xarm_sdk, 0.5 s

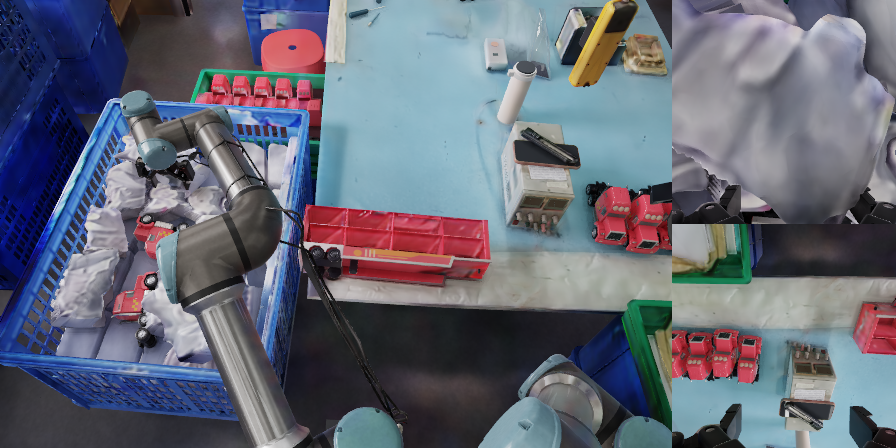R 372 -285 439, 49 0 -87, 0 100 0, 88. L 693 781 10, -1 0 -100, -4 -100 0, 88. Camera -168 279 1123, 56 2 -83, 4 -100 0
right.set_servo_cartesian([372.0, -284.7, 438.8, 179.9, 29.6, -179.9])
right.set_gripper_position(850)
left.set_servo_cartesian([693.2, 781.0, 9.9, -179.9, 0.3, -2.6])
left.set_gripper_position(850)

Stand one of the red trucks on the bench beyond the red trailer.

left.set_servo_cartesian([563.1, 799.4, 19.3, -180.1, -13.3, -3.6])
